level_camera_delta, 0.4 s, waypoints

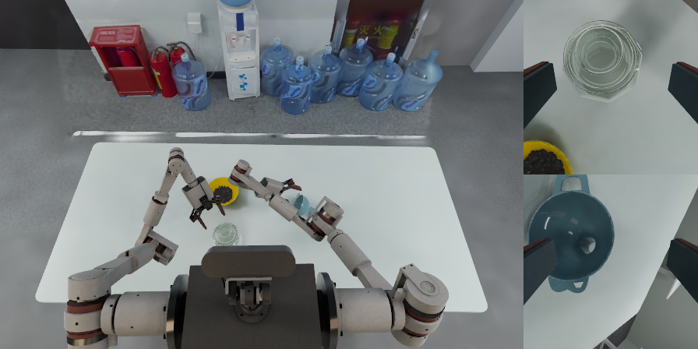R 135 1180 626, 77 62 13, 56 -76 32, 78. L -185 1091 468, 30 89 -35, -76 0 -65, 78. Camera 1305, 0 85 53, 100 1 0

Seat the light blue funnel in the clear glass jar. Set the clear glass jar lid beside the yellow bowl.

R498497499500500500500 L508507497500501499500
